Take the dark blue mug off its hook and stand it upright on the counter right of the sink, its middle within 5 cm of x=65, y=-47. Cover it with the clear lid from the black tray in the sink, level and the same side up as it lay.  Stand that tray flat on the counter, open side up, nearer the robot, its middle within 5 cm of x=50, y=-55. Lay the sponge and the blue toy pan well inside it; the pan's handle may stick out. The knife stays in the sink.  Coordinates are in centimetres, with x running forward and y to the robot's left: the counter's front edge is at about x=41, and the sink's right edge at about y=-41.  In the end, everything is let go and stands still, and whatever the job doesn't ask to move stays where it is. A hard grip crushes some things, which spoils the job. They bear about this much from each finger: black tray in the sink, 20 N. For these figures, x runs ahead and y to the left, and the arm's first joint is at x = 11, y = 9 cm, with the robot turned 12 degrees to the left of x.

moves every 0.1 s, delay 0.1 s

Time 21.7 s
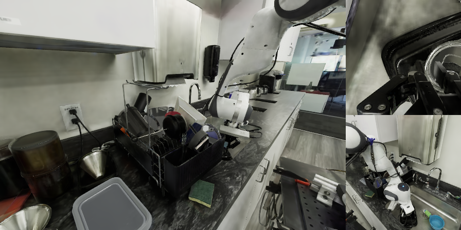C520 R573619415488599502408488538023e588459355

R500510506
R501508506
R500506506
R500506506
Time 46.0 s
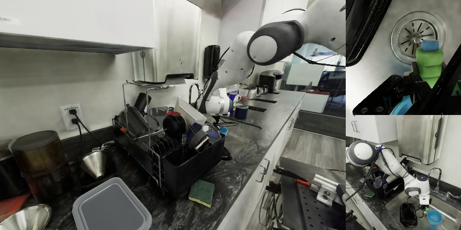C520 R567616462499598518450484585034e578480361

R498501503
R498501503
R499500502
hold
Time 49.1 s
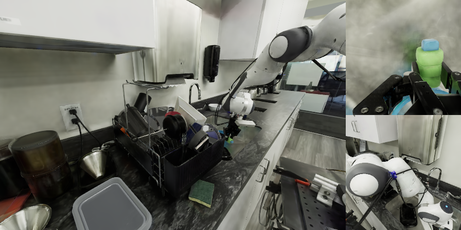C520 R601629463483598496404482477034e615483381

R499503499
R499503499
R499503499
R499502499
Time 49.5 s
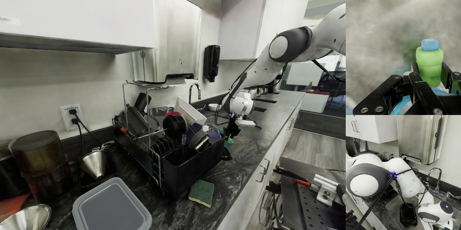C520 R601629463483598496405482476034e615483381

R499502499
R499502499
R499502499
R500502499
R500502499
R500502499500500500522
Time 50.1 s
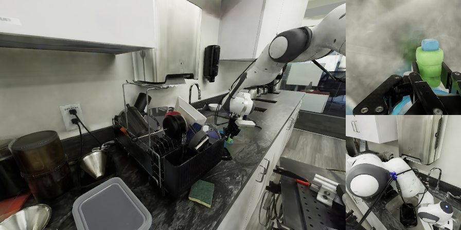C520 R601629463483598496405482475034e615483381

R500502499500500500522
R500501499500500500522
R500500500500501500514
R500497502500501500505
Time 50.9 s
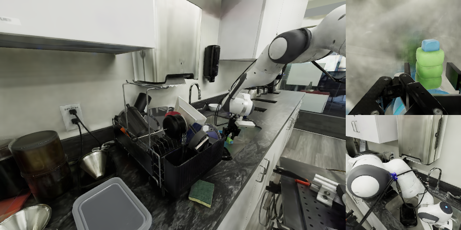C520 R601630463482598496405482475055e615483381

R501498499
R501498498
R501498498
R500491497499499499500
R498483496
R495469492498497498500
R492457486497496498500
R489452476497495497500
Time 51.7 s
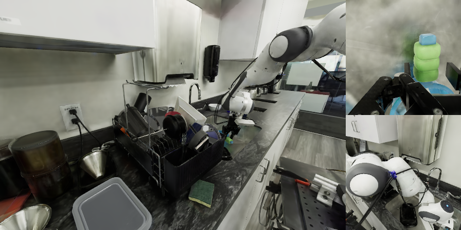C520 R599625464482598496405481474055e614480379

R488451467497495496500
R490459464496495495460
R493467465496496495460
R499479472497497496460
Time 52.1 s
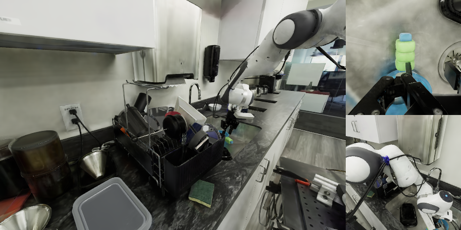C520 R594613460483598494406482470042e612471375

R503489478497498496460
R506495483498499497469
R507497487498499497478
R506497489498499497488
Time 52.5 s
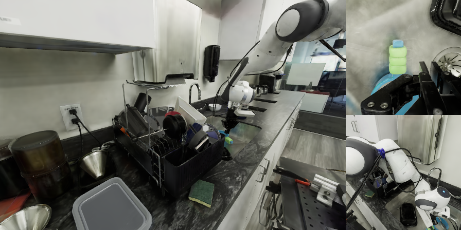C520 R594611456484598493406482470002e611467373

R504497491499499497500
R503496492
R501497494
R500497497
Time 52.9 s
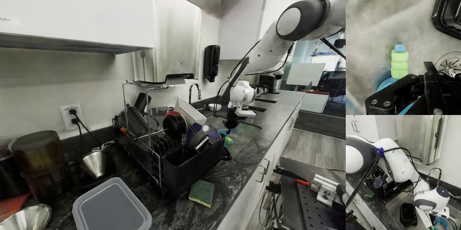C520 R595610454486599492406484469000e611466373

hold
hold
hold
R500502501
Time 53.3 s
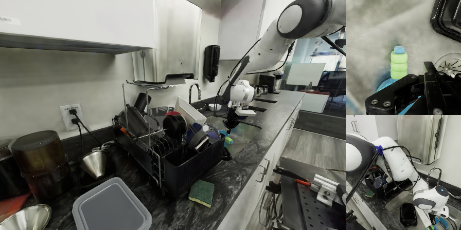C520 R595609454487599492406485469000e609465371

R500502501
R500502501
R500502501
R500502501
R500502501
R500502501
R495502496499499500500e496501499
R483504482498497499500e485498494
R467506462497493497500e470493484
R453506441496490496500e455488473
R445503424495488495500e446482461
R448497417496487495500e445477452
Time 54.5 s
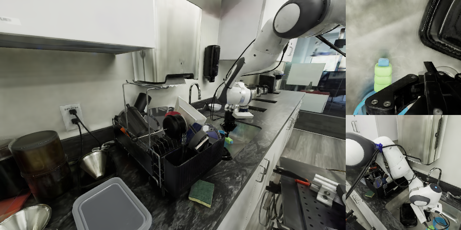C520 R584613441492599486408487463000e601464366

R458492419497488496500e452475449
R472489430498490497500e464476453
R486488450499492499500e479480464
R497489473500495501500e492485479
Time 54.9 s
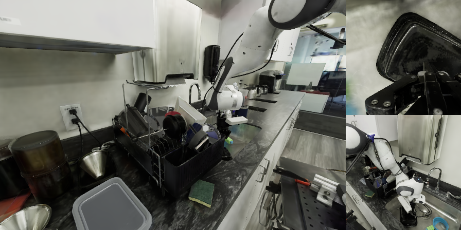C520 R571613418500598481412491453000e587460356

R503491490501497502500
R504493500501499503500
R503494503501499503500
R500495502501499503500
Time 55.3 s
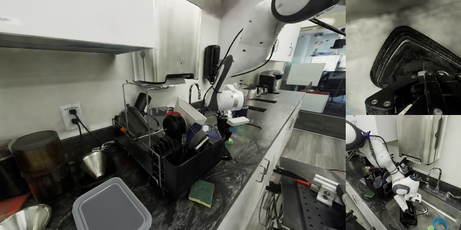C520 R572612415501598481413492452000e585458352

R497495501501499504500
R497496501501499503500
R498496501
R500498501
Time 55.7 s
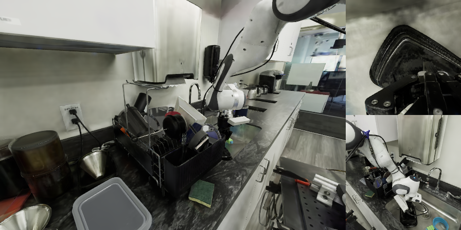C520 R572611415499598481413490451000e585457351

hold
hold
hold
hold
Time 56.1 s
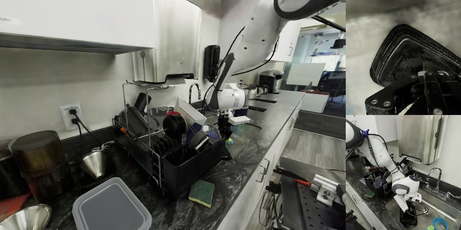C520 R572610415498598482413490451000e586457351

hold
R498501500
hold
hold
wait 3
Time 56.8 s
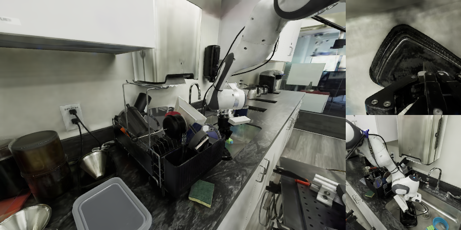C520 R572611415498598482414490451000e586457351

hold
R500504486497501501500
R500507471495502501500
R501507472495502501500
R501507464494501502500
R501506460493501502500
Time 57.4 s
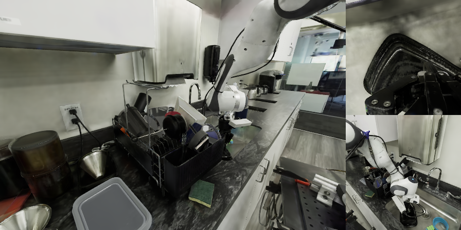C520 R571613408497597478413487453000e586457351

R501502468494501502500
R501508473495501502500
R501514479496501502500
R501522486497500502500
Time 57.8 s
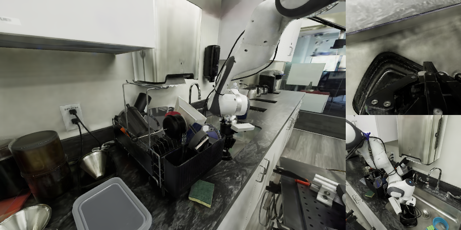C520 R571616400495596473412483455000e586457352

R503530493
R504539500
R503545504
R504540516500504500500
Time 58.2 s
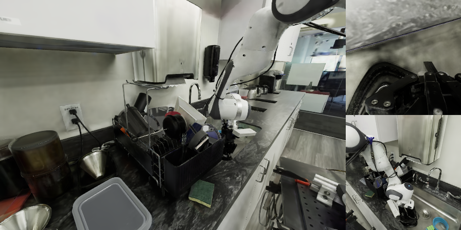C520 R572623397494596471412481456000e586461355

R505533527500509500500
R507522537499515501500
R508513542499518502500
R508508542498522502500
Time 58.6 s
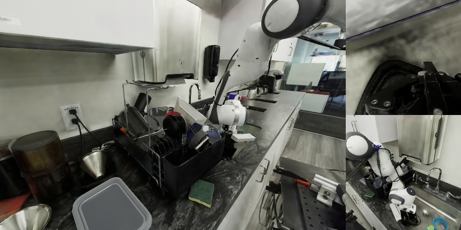C520 R574630404490596473408481465000e586467360

R507506539497525503500
R505505535496527502500
R504506531496527502500
R502507529495527502500
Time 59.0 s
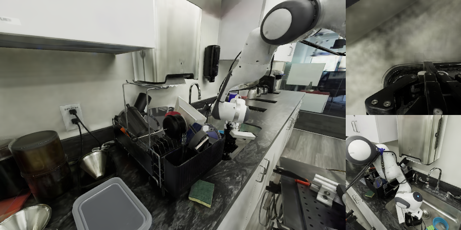C520 R577630416480595477403477489000e591470365

R501507527495527502500
R500507527495527502500
R500507526495527502500
R499507526495528502500
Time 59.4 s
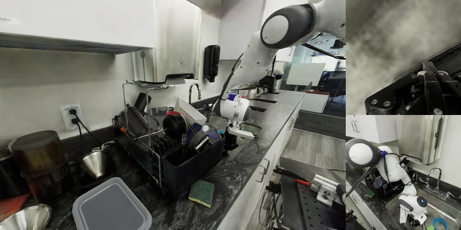C520 R579630425471594482405475519000e594472369

R498507525495528502500
R497507524495527503500
R496507524495527503500
R494507528497527503500
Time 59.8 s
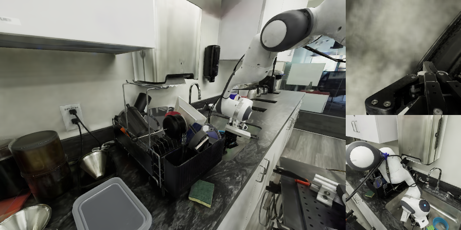C520 R579630432465593489415473545000e596474371

R493507531499527502500
R492507536503524501500
R491508539506521499500
R489509540508519498500
